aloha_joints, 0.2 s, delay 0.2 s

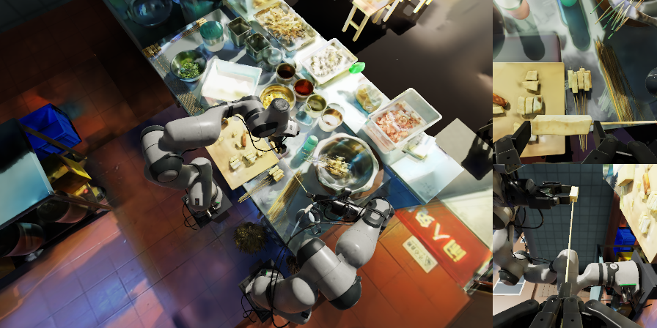R joints 28 21 -31 -121 71 62 -57, 392 -47 343, -50 86 0, -1 0 -100, 2. L joints -35 -28 27 -137 7 113 -10, 416 250 348, -1 -10 -99, -8 -99 10, 78. Camera 35 -19 1440, 18 24 -95, 80 -59 0
[-0.619, -0.483, 0.480, -2.394, 0.126, 1.967, -0.167, 0.87, 0.484, 0.362, -0.536, -2.108, 1.232, 1.086, -0.993, 0.02]

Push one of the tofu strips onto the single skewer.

[-0.621, -0.496, 0.513, -2.395, 0.078, 1.966, -0.117, 0.87, 0.484, 0.362, -0.536, -2.108, 1.232, 1.086, -0.993, 0.00]
